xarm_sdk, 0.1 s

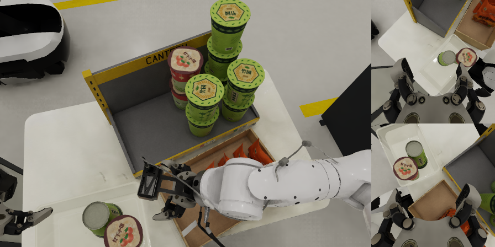R 356 83 243, 32 64 -70, 90 -44 0, 125. L 409 356 298, 47 -53 -70, -75 -66 0, 103. Camera 196 63 897, 44 -13 -89, -28 -96 0
right.set_servo_cartesian([355.5, 82.5, 243.4, -179.8, -45.9, 63.6])
right.set_gripper_position(840)
left.set_servo_cartesian([408.6, 355.8, 298.1, 179.9, -45.4, -48.3])
left.set_gripper_position(695)

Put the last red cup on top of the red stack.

right.set_servo_cartesian([326.9, 127.3, 204.6, -180.1, -45.4, 65.8])
right.set_gripper_position(850)
left.set_servo_cartesian([408.6, 355.9, 297.9, 179.9, -45.4, -48.2])
